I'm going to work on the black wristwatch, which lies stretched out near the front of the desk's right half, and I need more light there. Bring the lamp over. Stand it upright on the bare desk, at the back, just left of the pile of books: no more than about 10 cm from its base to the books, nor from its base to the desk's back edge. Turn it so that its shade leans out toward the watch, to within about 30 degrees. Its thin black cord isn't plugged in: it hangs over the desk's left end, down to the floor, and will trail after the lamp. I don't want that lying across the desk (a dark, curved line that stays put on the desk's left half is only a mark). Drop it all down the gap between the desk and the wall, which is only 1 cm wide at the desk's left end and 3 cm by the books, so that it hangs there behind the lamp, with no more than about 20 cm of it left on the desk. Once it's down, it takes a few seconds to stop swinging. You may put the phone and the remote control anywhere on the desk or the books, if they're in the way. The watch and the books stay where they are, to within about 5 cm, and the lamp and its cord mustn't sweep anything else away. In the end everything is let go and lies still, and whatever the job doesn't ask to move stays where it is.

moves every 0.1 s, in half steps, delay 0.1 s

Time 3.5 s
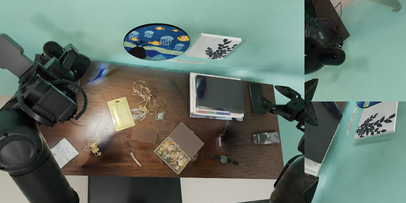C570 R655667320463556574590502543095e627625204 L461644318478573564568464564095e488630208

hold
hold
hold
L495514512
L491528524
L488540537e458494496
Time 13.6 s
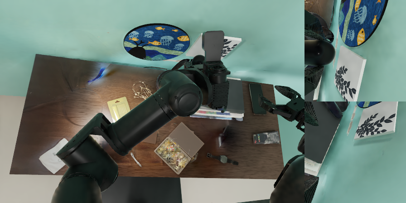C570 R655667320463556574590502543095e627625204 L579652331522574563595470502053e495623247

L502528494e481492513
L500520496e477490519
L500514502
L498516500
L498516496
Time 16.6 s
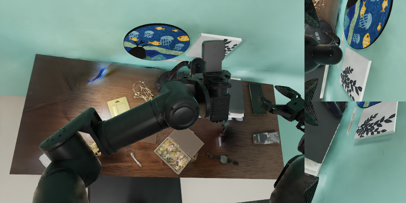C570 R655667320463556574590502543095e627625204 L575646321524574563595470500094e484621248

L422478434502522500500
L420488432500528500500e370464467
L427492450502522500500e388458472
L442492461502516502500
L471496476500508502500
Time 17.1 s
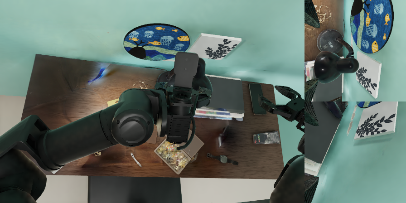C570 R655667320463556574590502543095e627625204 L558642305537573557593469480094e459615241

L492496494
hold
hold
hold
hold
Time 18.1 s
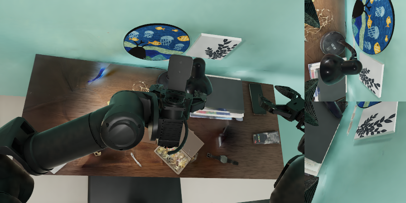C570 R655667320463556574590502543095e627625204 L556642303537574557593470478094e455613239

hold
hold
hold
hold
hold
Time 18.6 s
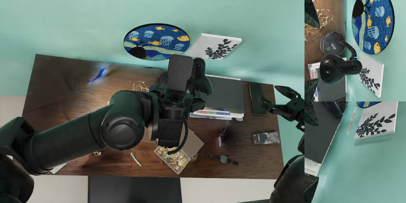C570 R655667320463556574590502543095e627625204 L556642303537574557593470478094e455613239

hold
hold
hold
hold
hold
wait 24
done
